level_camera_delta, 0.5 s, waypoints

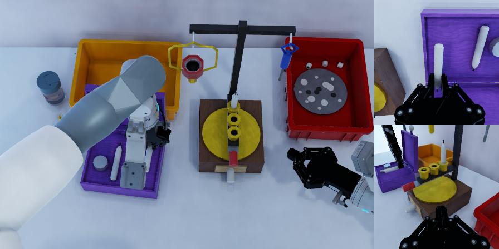R 207 937 399, -80 18 58, 59 0 81, 0. L -76 975 436, 2 100 7, -99 1 15, 11. Camera 1056, 0 90 44, 100 0 0

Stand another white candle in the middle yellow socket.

R500500500500500500500 L561441508560519472489
